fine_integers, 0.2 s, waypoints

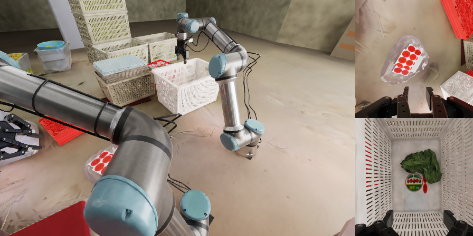R 684 -418 389, 0 0 -100, -97 24 0, 87. L 459 575 451, 9 -57 -82, 70 -54 46, 34. Camera -111 530 846, 51 -58 -64, -75 -66 1
68356,-41782,38860,19351,-24696,-5,8715,45924,57521,45148,23322,10036,-2033,3427

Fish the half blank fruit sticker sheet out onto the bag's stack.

68378,-41779,38594,19360,-24686,8,4760,45924,57474,45059,23345,10021,-2034,3410
